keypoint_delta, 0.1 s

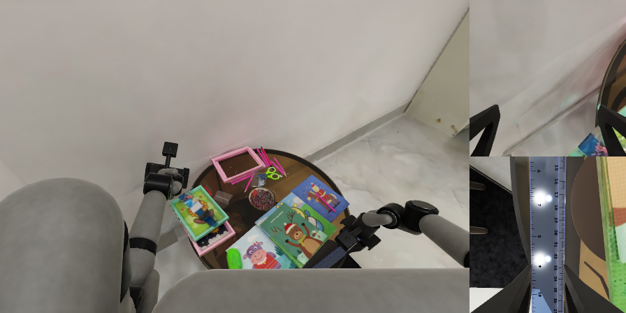R 347 725 299, -28 94 -20, -54 2 84, 27. L -230 626 523, -16 66 73, 97 23 0, 89. Base. Camera 749, 0 72 69, 100 0 0

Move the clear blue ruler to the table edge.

R499506499493500509506500488 L500500500500500500500500500 B500500500
